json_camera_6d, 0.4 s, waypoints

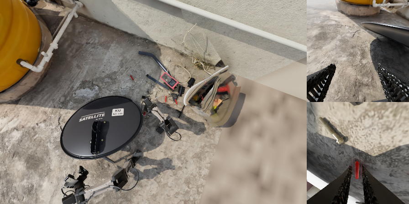R -76 87 1284, -37 20 91, 89 37 28, 26. L -582 528 928, -59 -49 65, 69 -72 8, 94. Camera 1301, 0 -17 -99
{"right": {"position": [-0.076, 0.087, 1.284], "rotation": [0.279, -0.907, 0.315, 0.887, 0.369, 0.277], "gripper": 0.026}, "left": {"position": [-0.582, 0.528, 0.928], "rotation": [-0.426, -0.491, -0.760, 0.688, -0.721, 0.081], "gripper": 0.094}}

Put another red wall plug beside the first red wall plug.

{"right": {"position": [-0.077, 0.094, 1.290], "rotation": [0.292, -0.899, 0.328, 0.884, 0.384, 0.266], "gripper": 0.026}, "left": {"position": [-0.582, 0.528, 0.928], "rotation": [-0.425, -0.491, -0.760, 0.688, -0.721, 0.081], "gripper": 0.094}}
